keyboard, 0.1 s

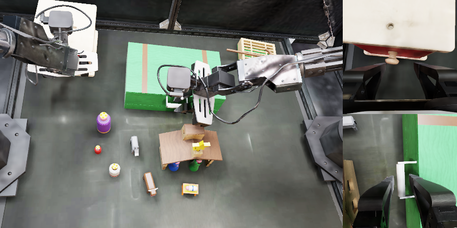R 138 621 377, -43 89 14, -4 -18 98, 22. L -145 642 464, -7 84 54, 99 -1 15, 49. Camera 700, 17 86 48, 98 -19 0

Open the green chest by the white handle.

R> r1 x1 L> x1
